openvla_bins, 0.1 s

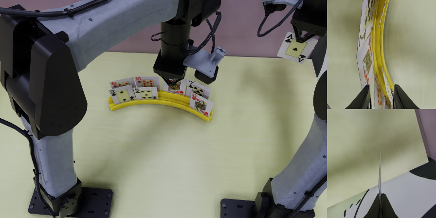R 305 -159 510, 16 42 89, 50 -81 29, 1. L 23 -78 571, 0 46 89, -29 85 -44, 24. Camera 611, -4 -46 -89

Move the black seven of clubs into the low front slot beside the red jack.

128 128 128 128 128 128 0 138 129 127 129 132 136 69
